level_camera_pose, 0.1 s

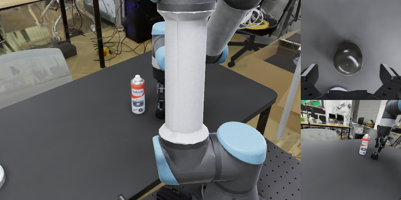R 45 699 966, 1 100 -1, -8 0 -100, 85. Camera 776, 0 59 81, 100 0 0
R511675492501600499492500400085

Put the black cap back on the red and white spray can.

R512679492501600500491500400085
